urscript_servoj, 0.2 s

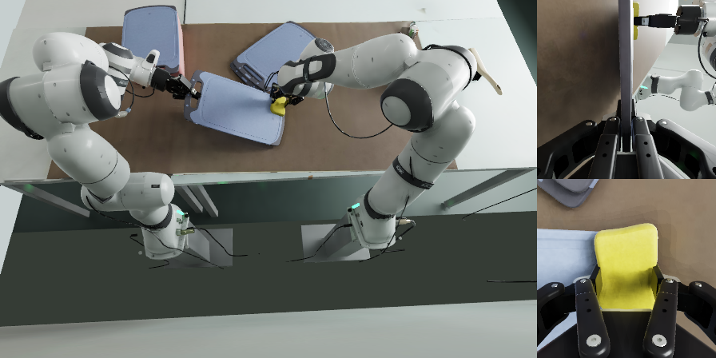R joints 35 7 0 -136 38 154 12, 436 -62 32, 5 38 -92, -14 -91 -38, 51. L joints -3 1 8 -136 -58 94 49, 405 252 139, -23 -88 -41, -6 -41 91, 9. Camera -289 23 1041, 36 -2 -93, -4 -100 1
servoj([0.6149, 0.1233, -0.0047, -2.3769, 0.6687, 2.6934, 0.2015]) # right
rq_move(106) # right
servoj([-0.0597, 0.0125, 0.1367, -2.3756, -1.0049, 1.6374, 0.8562]) # left
rq_move(229) # left

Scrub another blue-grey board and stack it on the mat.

servoj([0.6968, 0.2791, 0.0060, -2.1156, 0.5097, 2.6234, 0.4667]) # right
rq_move(222) # right
servoj([-0.0608, 0.0181, 0.1371, -2.3704, -1.0078, 1.6314, 0.8605]) # left
rq_move(254) # left
